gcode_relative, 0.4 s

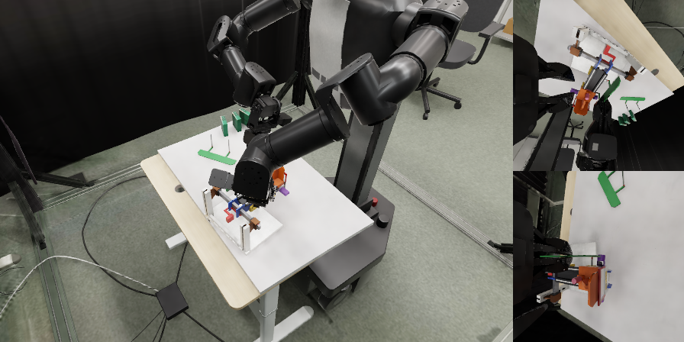R 353 -49 150, 29 5 -95, -15 99 0, 3. L 377 80 190, -45 -47 -76, -63 -44 65, 27. Camera 788 645 964, -40 -59 -70, -83 56 0

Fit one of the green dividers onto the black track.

T1 G91 G1 X-1.9 Y11.1 Z0.1 A0.0 B0.0 C0.0 S0.0
T2 G91 G1 X0.0 Y0.0 Z0.0 A0.0 B0.0 C0.0 S27.2
